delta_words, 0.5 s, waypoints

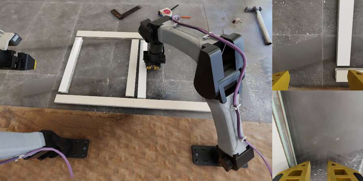R 71 549 349, 0 100 -1, 100 0 -6, 17. L -456 397 269, 2 95 30, 100 0 -5, 69. Camera 566, -2 93 37, 100 3 0

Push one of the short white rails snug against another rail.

R right 1 up 6 near 1 tipright 1 open 16 L right 0 open 1
